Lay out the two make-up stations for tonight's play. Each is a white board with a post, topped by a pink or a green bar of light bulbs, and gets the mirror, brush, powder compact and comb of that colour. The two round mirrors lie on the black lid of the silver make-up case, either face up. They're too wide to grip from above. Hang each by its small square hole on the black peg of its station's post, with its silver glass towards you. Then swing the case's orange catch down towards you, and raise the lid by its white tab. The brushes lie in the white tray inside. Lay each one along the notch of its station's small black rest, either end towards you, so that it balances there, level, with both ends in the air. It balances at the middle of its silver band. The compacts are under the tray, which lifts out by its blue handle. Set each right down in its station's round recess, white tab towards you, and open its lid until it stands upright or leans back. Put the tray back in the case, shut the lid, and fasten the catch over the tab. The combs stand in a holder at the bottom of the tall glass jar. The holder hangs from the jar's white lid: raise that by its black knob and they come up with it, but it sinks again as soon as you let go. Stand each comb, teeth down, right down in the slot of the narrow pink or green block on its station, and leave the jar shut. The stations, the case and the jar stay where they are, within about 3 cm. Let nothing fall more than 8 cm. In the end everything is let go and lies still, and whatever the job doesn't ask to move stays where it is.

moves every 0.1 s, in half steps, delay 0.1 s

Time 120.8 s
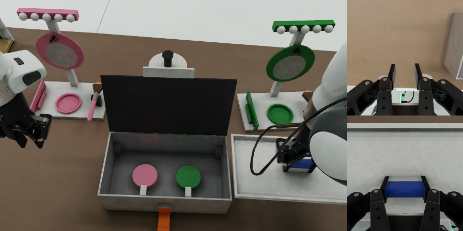C554 R572653325501600498600499494051e609544223 L423642334501600500600500496034e388550222

R554532479506494503490
R543548482506494503490
R539566483506494503490
R529550489504494502490
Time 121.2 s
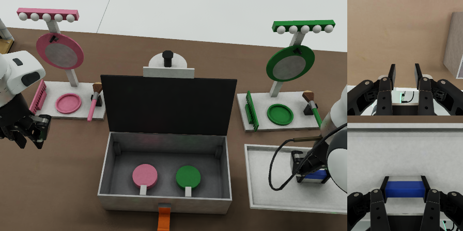C554 R579660322501600498600499494051e611544220 L423642334501600500600499496034e388550221

R522558496504496502490e483496516
R512566505
R509574511
R507572511
